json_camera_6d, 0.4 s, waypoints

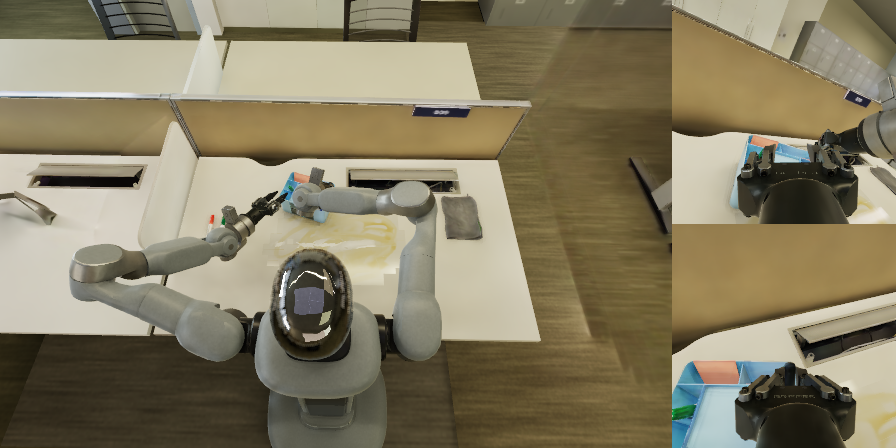R -24 -157 1413, 24 -24 94, 94 29 -17, 16. L -203 -112 1304, 54 -59 60, 81 17 -56, 48. Camera 1301, 0 -48 -88
{"right": {"position": [-0.024, -0.157, 1.413], "rotation": [0.228, -0.927, -0.298, 0.943, 0.286, -0.168], "gripper": 0.016}, "left": {"position": [-0.203, -0.112, 1.304], "rotation": [-0.227, -0.787, -0.574, 0.811, 0.174, -0.559], "gripper": 0.048}}

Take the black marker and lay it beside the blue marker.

{"right": {"position": [-0.017, -0.224, 1.350], "rotation": [0.236, -0.923, -0.305, 0.941, 0.295, -0.165], "gripper": 0.000}, "left": {"position": [-0.203, -0.113, 1.304], "rotation": [-0.227, -0.787, -0.573, 0.811, 0.173, -0.559], "gripper": 0.048}}
